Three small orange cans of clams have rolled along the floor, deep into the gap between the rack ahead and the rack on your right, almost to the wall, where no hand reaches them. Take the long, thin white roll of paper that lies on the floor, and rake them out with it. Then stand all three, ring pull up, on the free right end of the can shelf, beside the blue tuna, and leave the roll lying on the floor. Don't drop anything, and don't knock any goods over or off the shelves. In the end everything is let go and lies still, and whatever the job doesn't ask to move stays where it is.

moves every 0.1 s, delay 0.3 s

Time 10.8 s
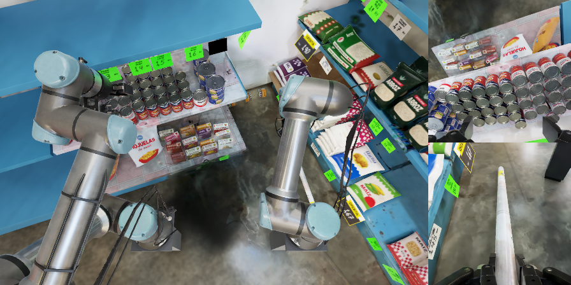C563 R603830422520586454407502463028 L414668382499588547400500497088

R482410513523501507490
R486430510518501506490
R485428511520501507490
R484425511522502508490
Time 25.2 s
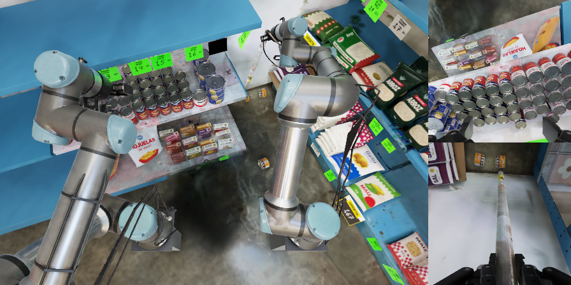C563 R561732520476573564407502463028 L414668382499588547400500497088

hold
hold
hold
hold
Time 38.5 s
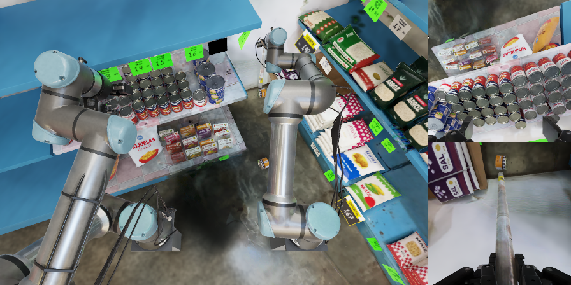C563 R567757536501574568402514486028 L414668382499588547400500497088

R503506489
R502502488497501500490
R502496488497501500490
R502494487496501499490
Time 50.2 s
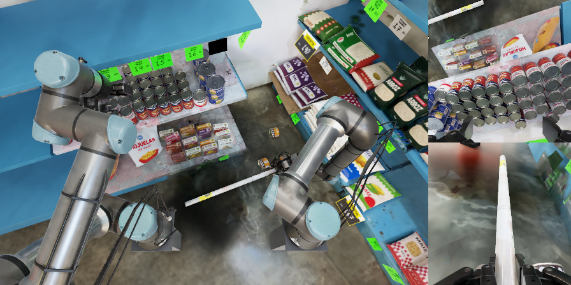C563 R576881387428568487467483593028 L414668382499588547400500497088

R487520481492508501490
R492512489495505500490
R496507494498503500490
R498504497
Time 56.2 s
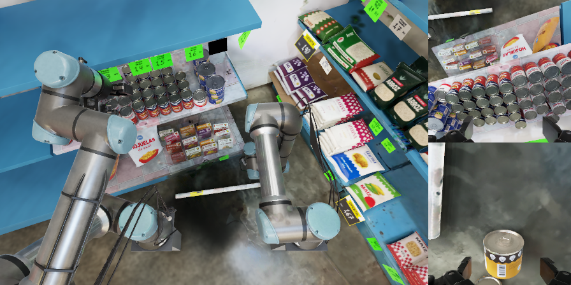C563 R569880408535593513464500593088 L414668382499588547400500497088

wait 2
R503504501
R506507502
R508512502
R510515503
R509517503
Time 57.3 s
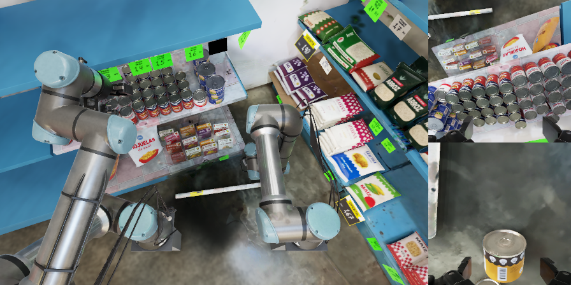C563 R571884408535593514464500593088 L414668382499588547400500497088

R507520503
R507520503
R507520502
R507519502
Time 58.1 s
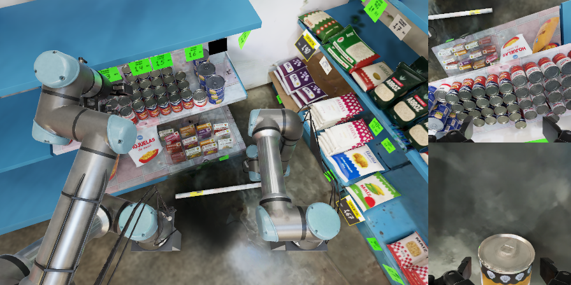C563 R574893410535593514464500593088 L414668382499588547400500497088

R501500501500500500460
R501498500500500500460
R500497500
R500496500500500500460
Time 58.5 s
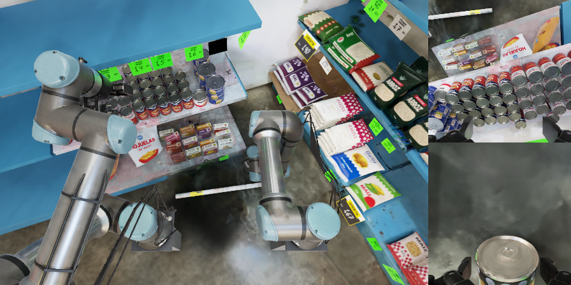C563 R575895410535593514464500593088 L414668382499588547400500497088

R500494501500500500460
R500481502500500500460
R500468503500500501460
R498448508500501503490
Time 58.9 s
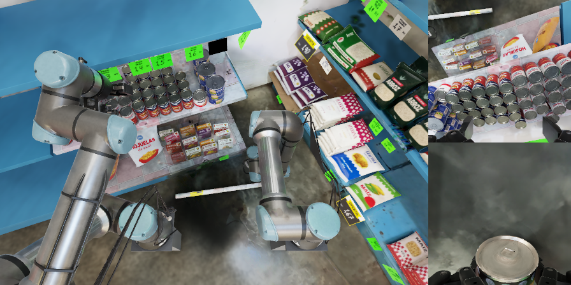C563 R575895409535593514464500593066 L414668382499588547400500497088

R496431514500502506490
R493421524499504512490
R490416533499505516490
R491435529499504514490
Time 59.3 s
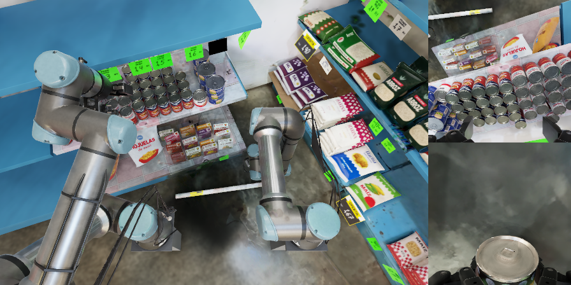C563 R575889410534593513464500593066 L414668382499588547400500497088

R489435534499505517490
R488434538499506519490
R486427543499507521490
R485421548499508523490
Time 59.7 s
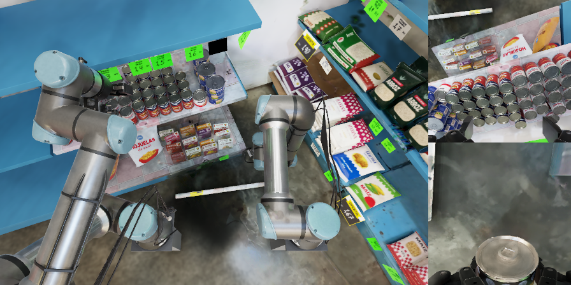C563 R573871417525596512467497594066 L414668382499588547400500497088

R488437537499506518490
R488435539499506519490
R487433540499507520490
R486427545499507522490
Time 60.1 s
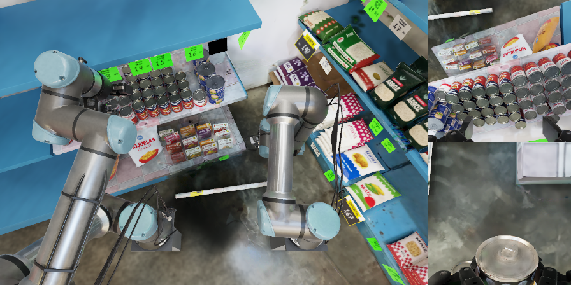C563 R570855426509599510472493596066 L414668382499588547400500497088

R489441537500506518490
R488437539500506519490
R487434541499507520490
R486427545499507522490
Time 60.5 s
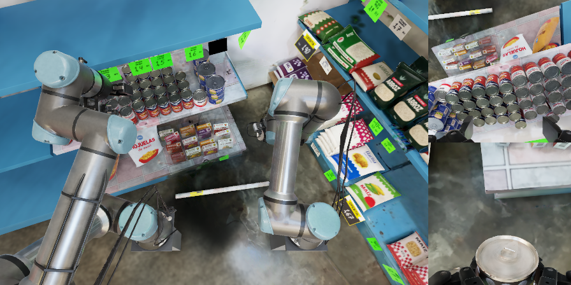C563 R566839436493599509479490597066 L414668382499588547400500497088

R489440537499506517490
R487436539499506518490
R485433541499506519490
R480427545499507522490
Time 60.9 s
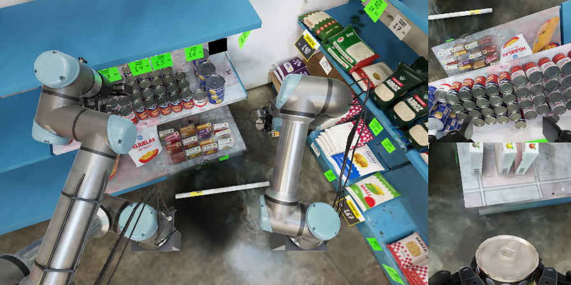C563 R563824445477597509486488598066 L414668382499588547400500497088

R484441537499506518490
R481438539499506519490
R479435541499507520490
R474429545499507522490
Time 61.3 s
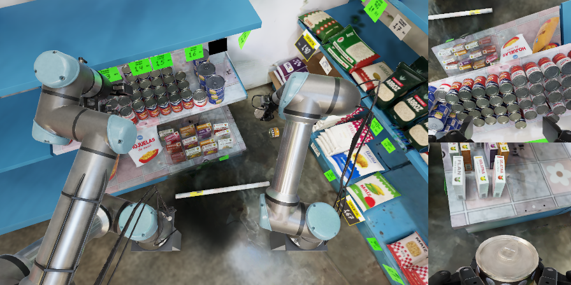C563 R559809455463592509493487599066 L414668382499588547400500497088

R479442536500506517490
R476439538499506518490
R473436540499506519490
R468430544499507522490
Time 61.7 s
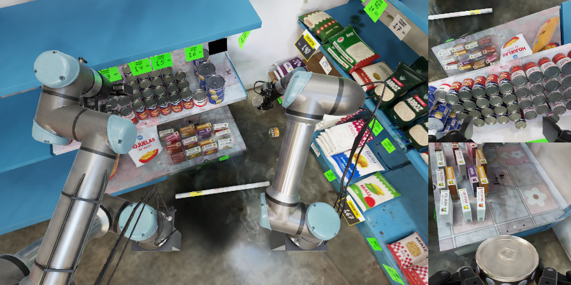C563 R554795464449585510500488599066 L414668382499588547400500497088

R474443536499506518490
R471440538499506519490
R469438539499506520490
R465433543499507522490
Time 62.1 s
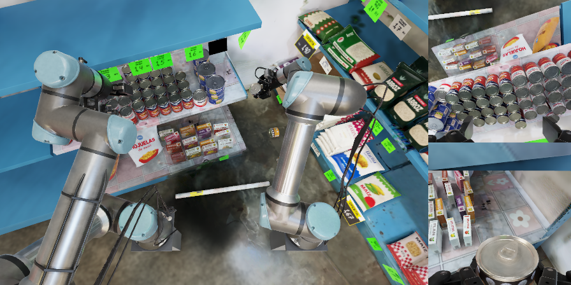C563 R548780474436576513507489599066 L414668382499588547400500497088

R462428547499507523490
R470443537499506518490
R469441538499506519490
R462441533499506518490
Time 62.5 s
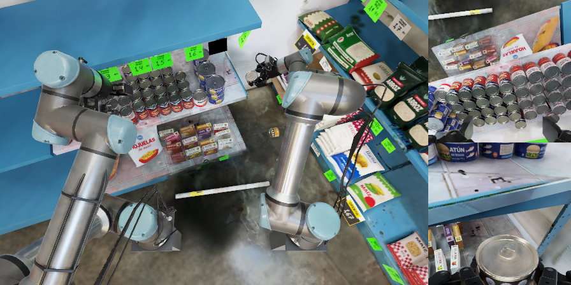C563 R540765483425565516514491599066 L414668382499588547400500497088

R453436531499506518490
R440436522499505516490
R451451514499503511490
R443453507499502509490
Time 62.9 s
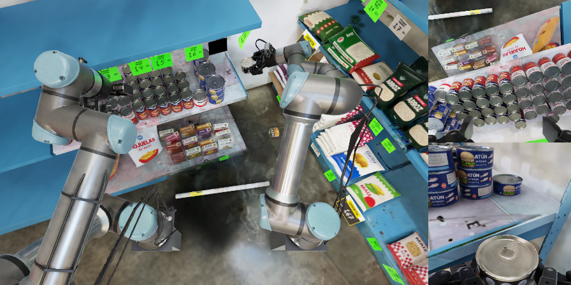C563 R532751492417552520520495598066 L414668382499588547400500497088

R439455502499502507490
R431453499500502507490
R433455498500501506490
R438457497500501505490
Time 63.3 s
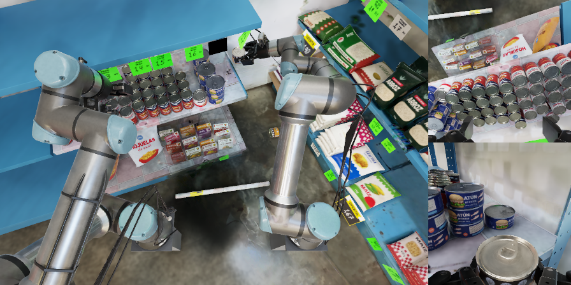C563 R520738497413543522524498597066 L414668382499588547400500497088

R456468497500501504490
R471478498
R484486499
R492491499
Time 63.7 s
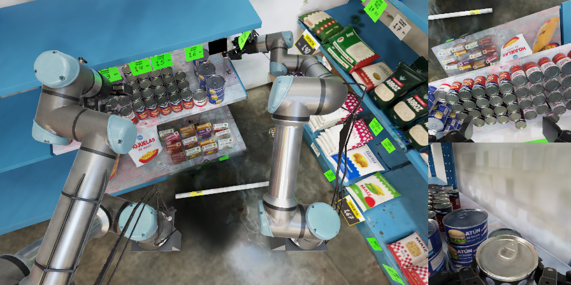C563 R504728496411539523525500597066 L414668382499588547400500497088

R496494500
R498496500
R499497500
R500497500
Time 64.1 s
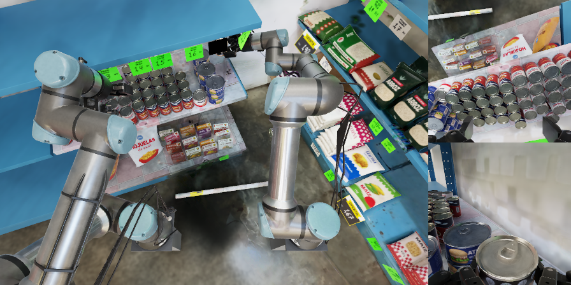C563 R499725496410538524526501597066 L414668382499588547400500497088

hold
hold
hold
hold
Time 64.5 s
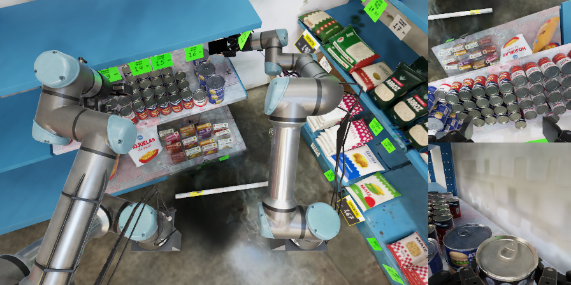C563 R498724496410537524526501597066 L414668382499588547400500497088

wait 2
R500507500
R500512500
R500517499
R500523499
R500525499
R499526499
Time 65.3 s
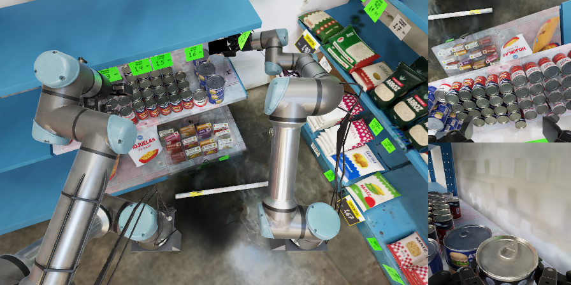C563 R498724496410537524526500597066 L414668382499588547400500497088

R499526499
R499526499
R499526499
R499526499
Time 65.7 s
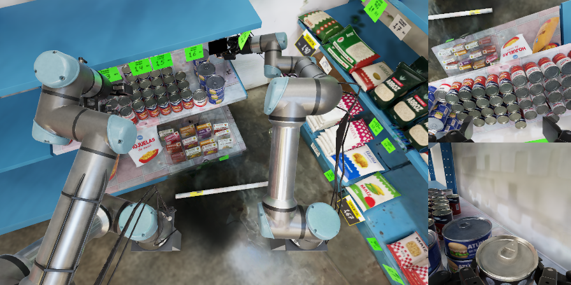C563 R498729496410537524526500597066 L414668382499588547400500497088

R499526499
R499526499
R499526499
R499526498
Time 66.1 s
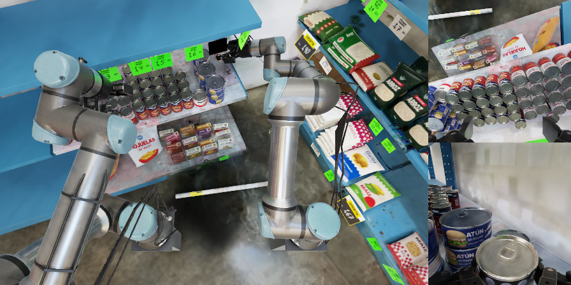C563 R498734496410537524526500597066 L414668382499588547400500497088

R499524498
R499523498
R499519499
R499516499
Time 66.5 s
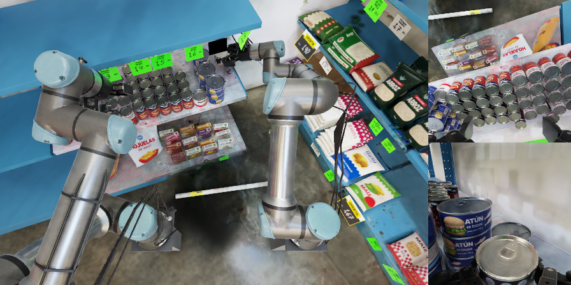C563 R498740496410537524526500597066 L414668382499588547400500497088

R499512499500500500514
R499508499500500500514
R499505499500500500514
R499503499500500500514
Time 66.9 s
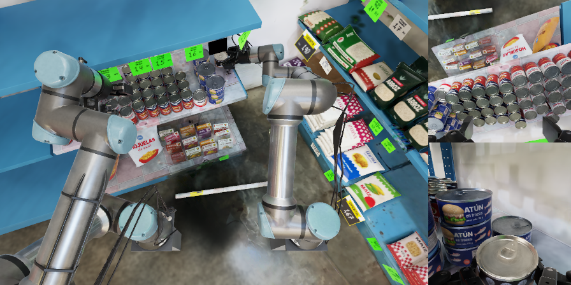C563 R498744495410537524526500597066 L414668382499588547400500497088

R499502499500500500514
R499501499
R507495497
R515489495
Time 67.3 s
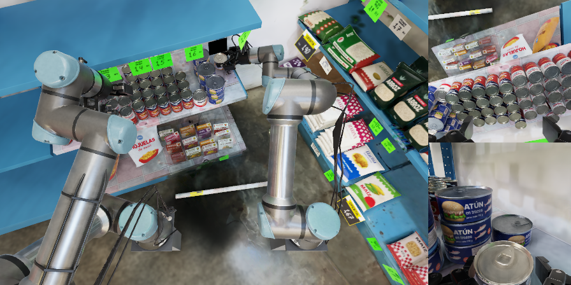C563 R498745495410537524526500597079 L414668382499588547400500497088

R531477491
R544466488499501500500
R555460484495504499508
R561456480492508499508
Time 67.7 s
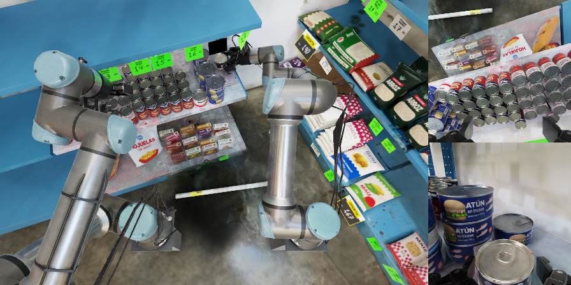C563 R499744495410537524526500597080 L414668382499588547400500497088

R564454476488512499508
R565454474484516499508
R565455472482518499505
R565455471481520499500
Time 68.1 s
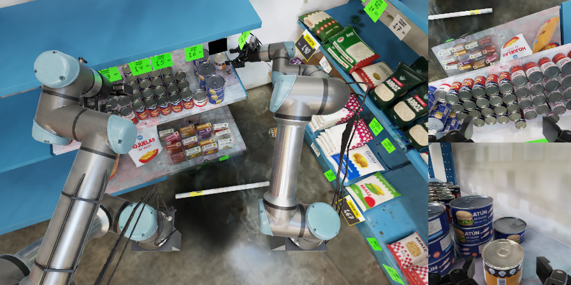C563 R511736491411538525529503596082 L414668382499588547400500497088

R559460473482519499500
R553464476483517500500
R537474482488513500500
R524483489492508500500
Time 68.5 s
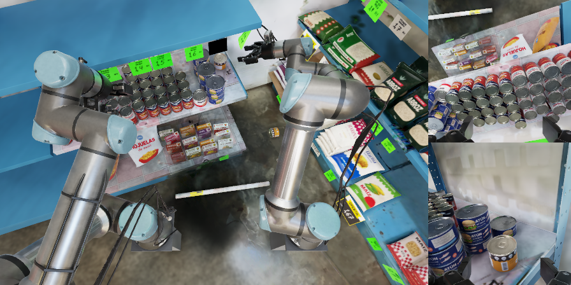C563 R527725485416543532542515590088 L414668382499588547400500497088

R514490493496505500500
R507494497498502500500
R504497498
R502498499
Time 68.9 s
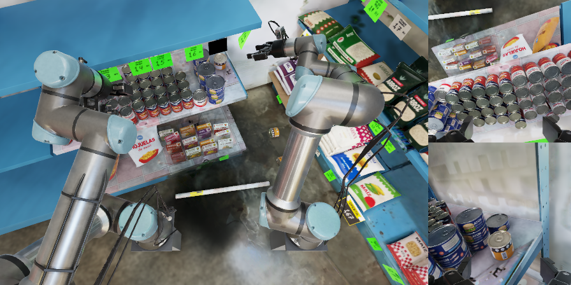C563 R537718481420547536552525582088 L414668382499588547400500497088

R501498500
hold
hold
hold
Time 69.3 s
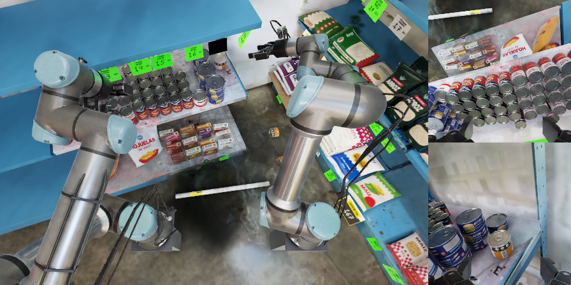C563 R538717480420548537553526581088 L414668382499588547400500497088

hold
R502504501499501500500
R507515503496503500500
R516533505490507500500
R527556507484511499500
R539580507477516499500
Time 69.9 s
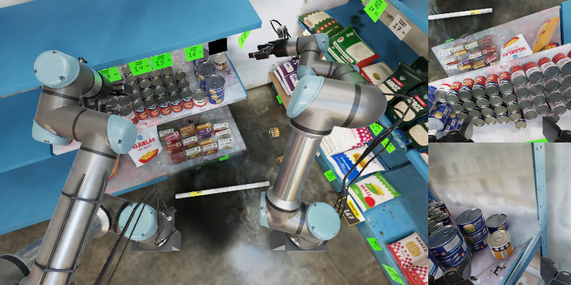C563 R538717480420548537553526581088 L414668382499588547400500497088

R550603506470521499500
R559624502465525499500
R548601500471521500500
R554613494468524500500
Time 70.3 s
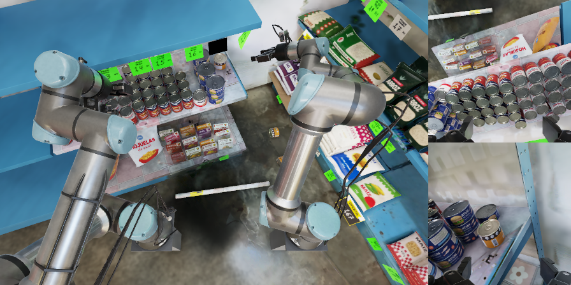C563 R544728482424552537559535573088 L414668382499588547400500497088

R560626487465528499500
R548603487471523499500
R556620478467528499500
R561633468463532498500
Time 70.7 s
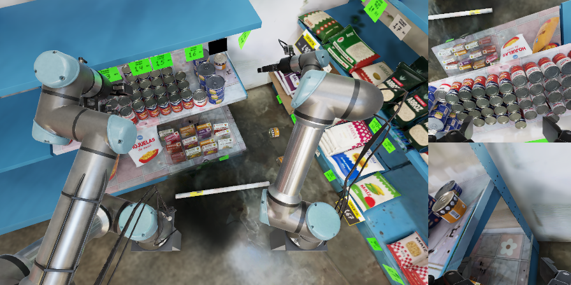C563 R557754482431563536571550549088 L414668382499588547400500497088

R550608472470526499500
R556623461466531498500
R540590468475523499500
R547607456470528498500
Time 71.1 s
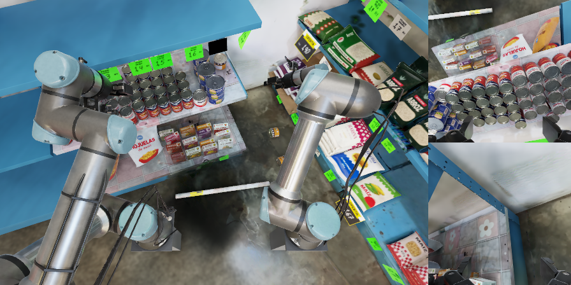C563 R570782478440573532580558516088 L414668382499588547400500497088

R551620443466533497500
R542599451472527497500
R545610438469531496500
R545614428467534495500
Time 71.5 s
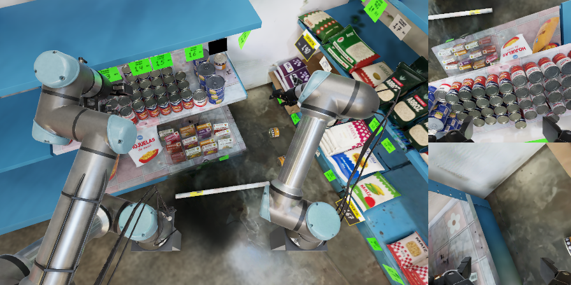C563 R582808470448581526580557484088 L414668382499588547400500497088

R535591440474527496500
R535596430472530494500
R533596424471531493500
R532598416470533492500
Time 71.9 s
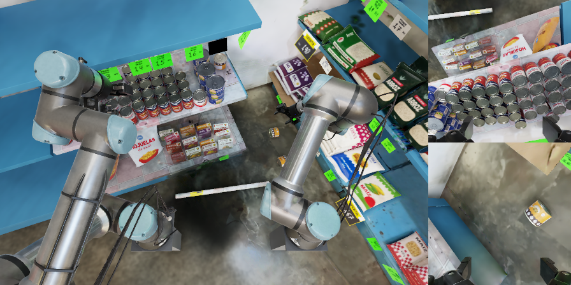C563 R593834456456588516573546450088 L414668382499588547400500497088

R524576432476526494500
R521571431477525494500
R517563434479523494500
R515559436481522494500
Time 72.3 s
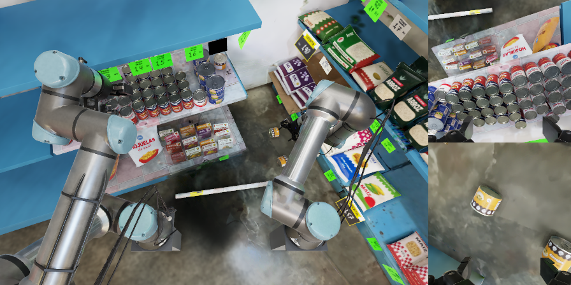C563 R602856440464593505559527424088 L414668382499588547400500497088

R512551443483519494500
R508538455487515495500
R504525470492510497500
R502515481495506498500
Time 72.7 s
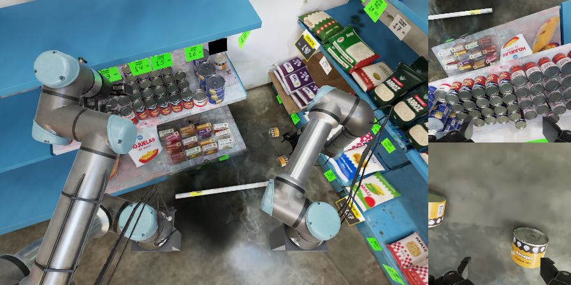C563 R607872424468595495544510411088 L414668382499588547400500497088

R500508489497503499500
R499505494
R499503496
R499502497
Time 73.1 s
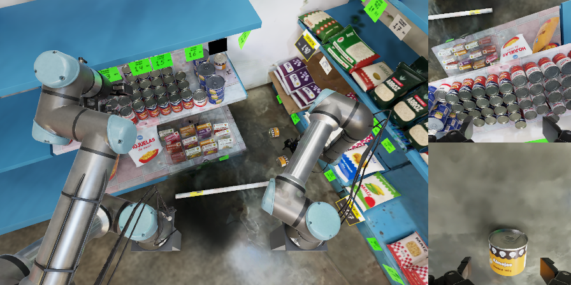C563 R609879416471595490535501406088 L414668382499588547400500497088

R499502498
R499501498
hold
hold
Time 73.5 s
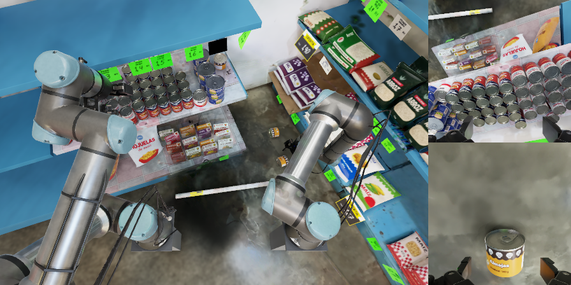C563 R609880415471595489534500406088 L414668382499588547400500497088

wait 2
R498505500
R497510500
R496516499
R495519499
R495521499
R494522499
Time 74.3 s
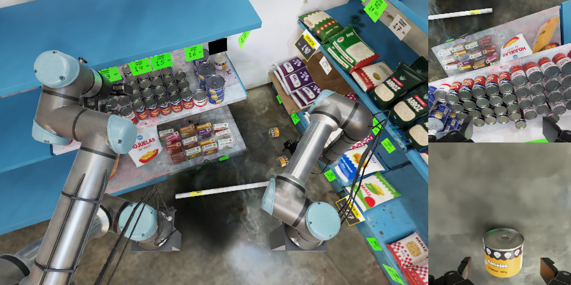C563 R608881414471595489534499406088 L414668382499588547400500497088

R494523499
R494523499
R494523499
R494523499
